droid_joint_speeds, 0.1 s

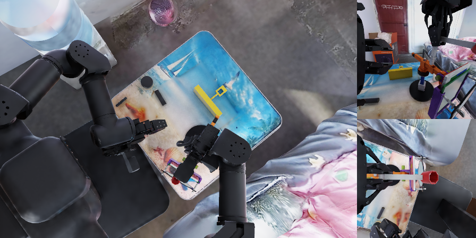R joints -80 -42 96 -89 4 -60 84, 365 -166 289, -20 -2 -98, -30 95 4, 12. L joints -58 22 -101 -129 77 89 90, 345 -14 258, 86 -32 -39, -38 8 -92, 29. Camera 313 -153 1497, 7 9 -99, 78 -62 0

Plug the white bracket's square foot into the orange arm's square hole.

[0.00, -0.03, -0.01, -0.04, 0.09, -0.13, 0.00, 1.00, 0.00, 0.00, 0.00, 0.00, 0.00, 0.00, 0.00, 0.72]
